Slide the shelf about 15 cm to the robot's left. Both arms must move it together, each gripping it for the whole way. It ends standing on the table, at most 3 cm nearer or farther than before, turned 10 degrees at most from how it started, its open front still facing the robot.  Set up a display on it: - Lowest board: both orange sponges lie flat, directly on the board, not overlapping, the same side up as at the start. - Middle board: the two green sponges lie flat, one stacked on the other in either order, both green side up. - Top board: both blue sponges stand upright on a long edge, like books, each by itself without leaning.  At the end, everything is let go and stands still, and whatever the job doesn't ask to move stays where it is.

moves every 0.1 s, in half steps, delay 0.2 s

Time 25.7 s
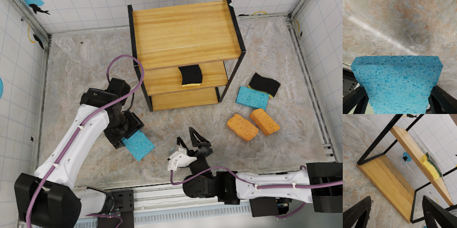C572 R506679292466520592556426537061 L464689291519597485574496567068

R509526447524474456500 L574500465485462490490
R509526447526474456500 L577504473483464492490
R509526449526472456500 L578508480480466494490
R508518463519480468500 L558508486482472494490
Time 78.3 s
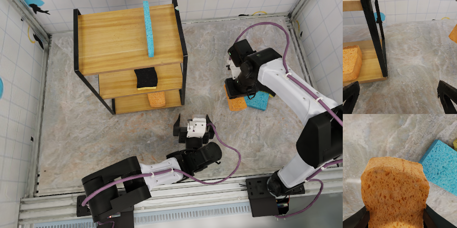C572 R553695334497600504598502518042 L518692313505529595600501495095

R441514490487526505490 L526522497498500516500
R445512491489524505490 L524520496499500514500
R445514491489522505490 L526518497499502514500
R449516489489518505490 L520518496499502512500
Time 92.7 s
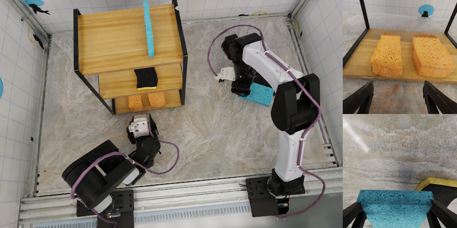C572 R569704342532594487535501594067 L469704316488529595599493515060

R452434455499534526490 L516490455503498490500
R446438455501536528490 L518490460505498488500
R442440452501536528490 L520490462505500488500
R441442450499538530490 L522490464505500486500
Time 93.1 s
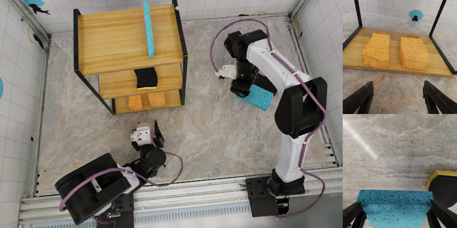C572 R566699339524596484546504589067 L475701309495527596598483510060

R437450444497538530490 L523486466506500484500
R432458439493538529490 L527482467506500482500
R430460439491538531490 L529482469506500482500
R425460444493540531490 L533480473506500482500
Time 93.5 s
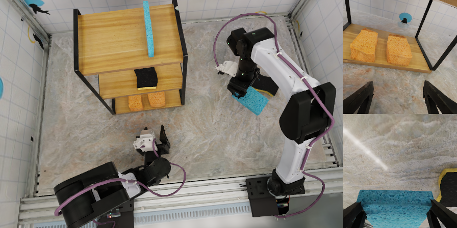C572 R560694336510598484559507580067 L482698303503523597596472504060

R427460449493542533490 L534478477506500482500
R422458452495542534490 L540472480506502478500
R420460460495540534490 L546468480506502477500
R417460466497540536490 L548464481507502475500
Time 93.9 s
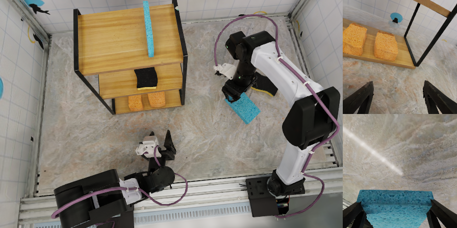C572 R553692330498598479571516568067 L488696298510520597593462498060

R417460468497540536490 L552460481507502473500
R417458470495540536490 L550460481507502473500
R416456474494538538490 L550460483507502471500
R416454476494538538490 L548460483507502471500
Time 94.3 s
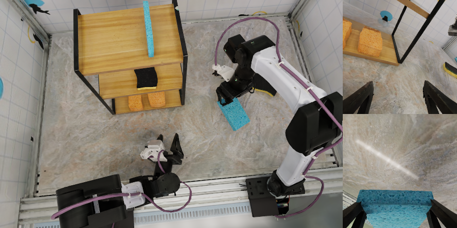C572 R546690325484596477580526554067 L496693295517517597587452493060

R418454474492536537490 L550464483505502472500
R418452476493536535490 L548468483505502474500
R420450476493534535490 L548472485502502476500
R422448476493532535490 L546474484502502478500
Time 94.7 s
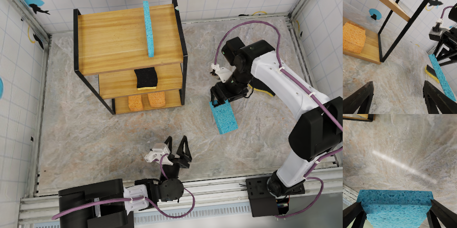C572 R538688322471593478585536538067 L503687291524511596579440488060

R426448479493530535490 L544476486502502480500
R437452484495522532490 L531484489501500486500
R443452486495518530490 L527488493501498488500
R447454485495516528490 L525490492501498490500
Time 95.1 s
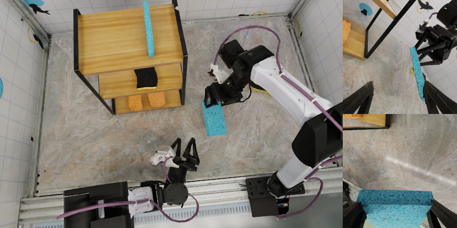C572 R531686319460589479586545524067 L510683289528507596571431484060

R449454483495514526490 L527490493501500490500
R453454483498510524490 L523492492501500492500
R455454484498510524490 L521492492501500494500
R455454484498510524490 L523492492499500494500
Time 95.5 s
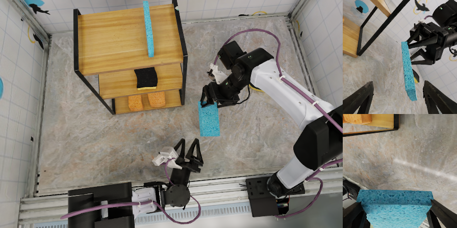C572 R527685318454586479586549515067 L512682288530505595566427483060

R456454482498510524490 L525492492499500494500
R455454484498508524490 L523494494
R461456486500504522490 L517500494
R467460489502502520490 L513504495
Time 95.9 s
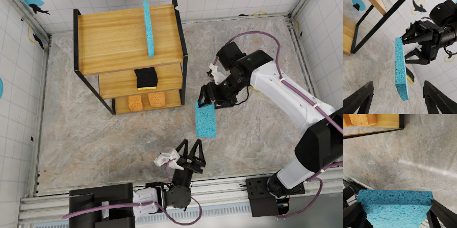C572 R525683318450584480585552509067 L515680287531504595562424483060

R471462487502500518490 L510506497
R473462487502500518490 L508506497
R473462487502498518490 L508506497
R473462487504498518490 L506506499
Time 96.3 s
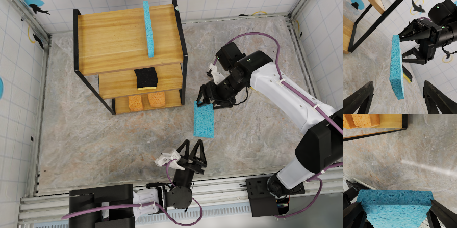C572 R524683317449584480584553507067 L515679287531503595561423483060

R473462487504498518490 L506508499
R473462487504498518490 L506508499
R473460487504498518490 L506508499
R473460487504498518490 L504510498499498506500
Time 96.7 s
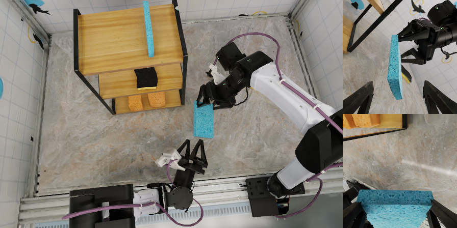C572 R524683317449583480584554507067 L516679287531503595560422483060

R473462487502498516490 L504510498499498506500
R473462487502498516490 L504510498499498506500
R473462487502498516490 L504508498
R473462487502498516490 L504506498
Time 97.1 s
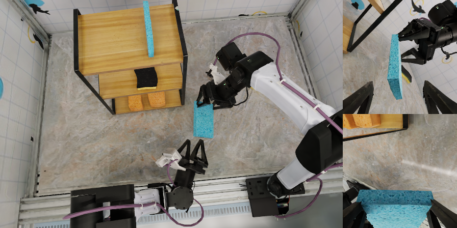C572 R524683317448583480584554507067 L516679287531503595561422483060

R473462487502498516490 L504506498
R477466492504498517490 L502508498
R484474496503500512490 L502508500
R492486501501500508490 L502508498
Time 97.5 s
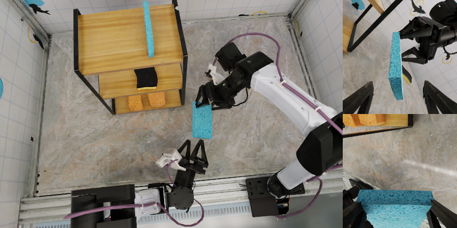C572 R522681316446582480582556507067 L516679287530503595561422483060

R496498502 L502508498
L504506498
L504508498
L504508500
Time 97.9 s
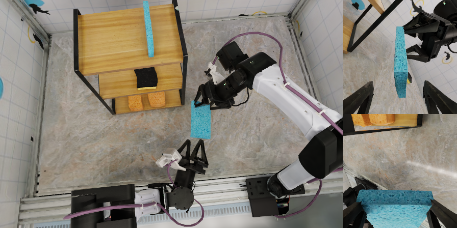C572 R521678316443580481580559508067 L516679287530503595561422483060

L502508500
L502506498
L502506498
L502506498
L502506498
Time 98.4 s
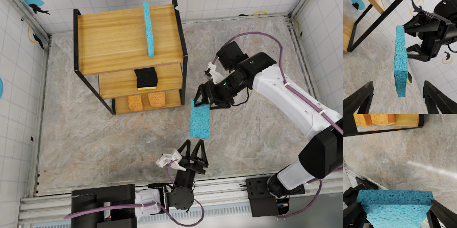C572 R520678316442579481580560508067 L516679287530503595561422483060

L502506498
L513510511497502506500
L520512524495506506500
L527516535494508503500
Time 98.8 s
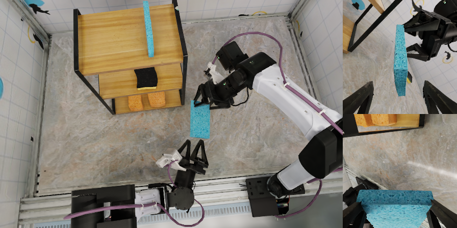C572 R520678316442579481579560508067 L516679287530503595561423483060

L528520541492510503500
L528516545494510503500
L524508547496510504500
L516504542496510504500
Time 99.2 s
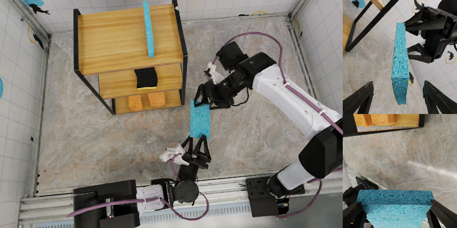C572 R520678316442579481579560508067 L519680292530506595562423485060

L515504534498510504500
L514504521498510504500
L513502513500508502500
L511502509500506502460
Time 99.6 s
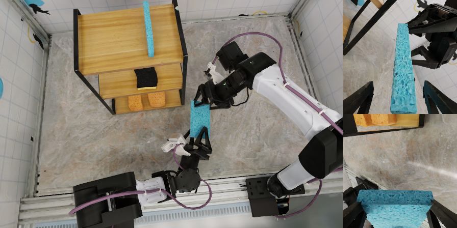C572 R520678316442579481579560508067 L520681298531507595562423486060

L507502509500506502460
L507500509500504502465
L505500509500504502485
L503502508500504502494
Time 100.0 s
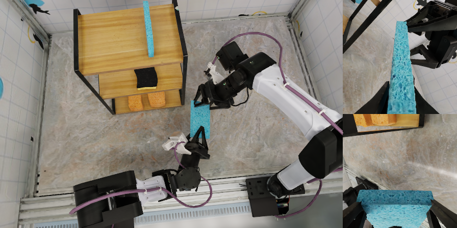C572 R520678316442579481579560508067 L521681298533508594562423485017

L501504508
L501504508
L501504508
R500500498500500498530 L501504508
R502498498500500498530 L501504508
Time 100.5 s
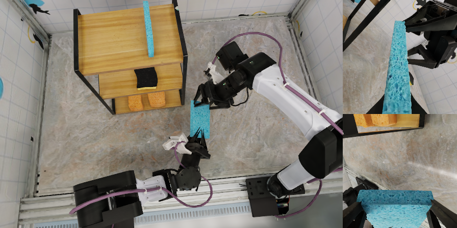C572 R520678316442579481579560508067 L521681298533508594561422485008

R504494500500500498519 L502502504
R508490503 L504502498
R520474506
R529458507
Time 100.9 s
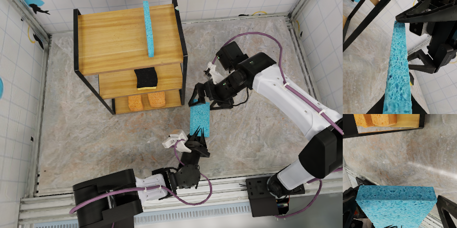C572 R520678316442579481579560508095 L521681300534508594561422485008

R545436512
R555424515
R544442504
R540462498498494498500 L485476492504498504500
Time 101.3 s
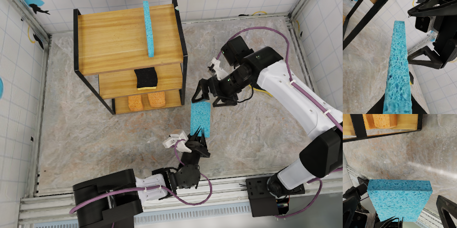C572 R524673318442579483579560508095 L521681300534508594561422484008

R541480494498490496500 L471450487508498505500
R546478502502490496500 L458424482510498505500
R536482505502492496500 L461430484508498501500
R537492508505490494500 L460434482510496505500
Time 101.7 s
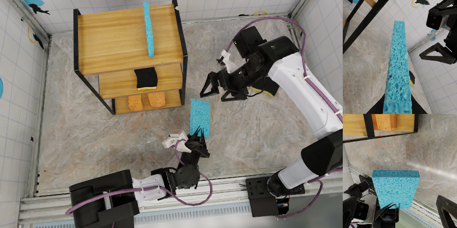C572 R529666320442580483579560510095 L520678299535508594563424483008

R541502510507486493500 L456444480511494513500
R551506517509486491500 L446434477512492517500
R543506516507488491500 L454444481511492513500
R545510516511486487500 L451444483511492515500
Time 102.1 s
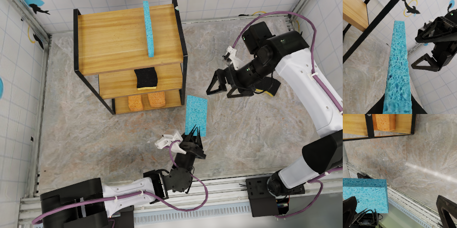C572 R534664321442580484579560514095 L516666297535503594563426478008

R550516519513484485500 L449450483510490521500
R560520524516482483500 L444438478512490523500
R552518519512486485500 L453452483508492517500
R552522521512482483500 L453452485508490519500
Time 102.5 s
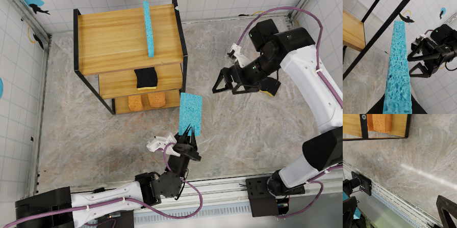C572 R539665324444581486579558522095 L510655295533498594567430475008

R556526522514480483500 L451448487510490523500
R564530526516478481500 L445430485512488523500
R554526521512482483500 L455438488509490515500
R554528521512480481500 L457434492508490517500
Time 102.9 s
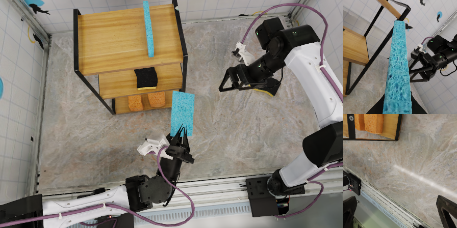C572 R545668328447584488579554530095 L504647292531496595574438473008

R558532524512476481500 L454432496508488521500
R567536531516474479500 L444418495508488523500
R558528526512480483500 L452432495507490515500
R558530526514478481500 L447436503504488518500
